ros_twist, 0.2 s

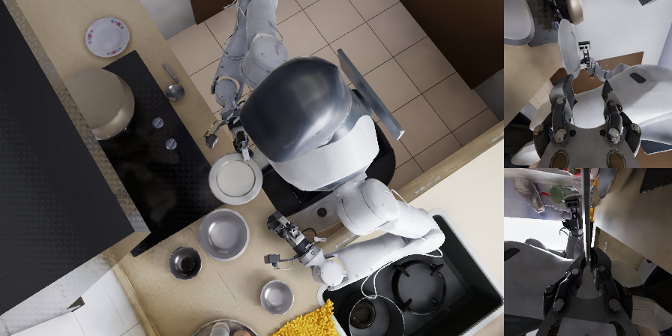R 160 -92 302, 27 96 -12, 9 -15 -99, 6. L 191 127 350, 17 -98 4, -18 1 98, 49. Camera 299 158 1574, -11 -16 -98, -84 54 0

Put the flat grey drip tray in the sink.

right_twist: {linear: {x: 0.100, y: 0.150, z: 0.125}, angular: {x: 0.27, y: -0.12, z: 0.48}}
right_gripper: {position: 0.000}
left_twist: {linear: {x: 0.000, y: 0.000, z: 0.000}, angular: {x: 0.00, y: 0.00, z: 0.00}}
left_gripper: {position: 0.050}
